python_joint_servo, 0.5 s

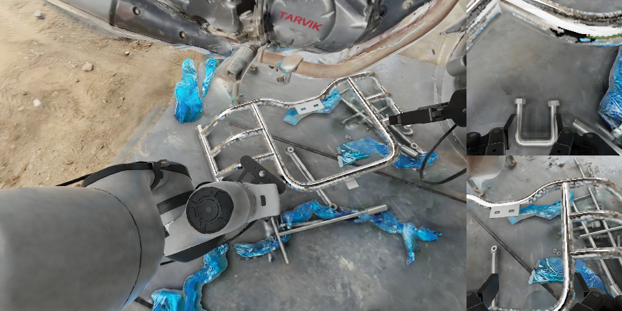R joints -20 -17 11 -150 52 142 -73, 484 -391 220, 39 38 -84, 45 -88 -19, 89. L joints 82 -26 -147 -146 -12 189 -24, 302 -67 26, 38 -24 -89, -56 -83 -2, 50. Camera 76 -34 697, 47 6 -88, 13 -99 0
right.servo_j([-0.342, -0.301, 0.190, -2.627, 0.901, 2.481, -1.270])
right.gripper.move(0.089)
left.servo_j([1.428, -0.448, -2.557, -2.555, -0.215, 3.304, -0.411])
left.gripper.move(0.050)

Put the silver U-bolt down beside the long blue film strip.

left.servo_j([1.417, -0.375, -2.539, -2.592, -0.201, 3.281, -0.374])
left.gripper.move(0.009)
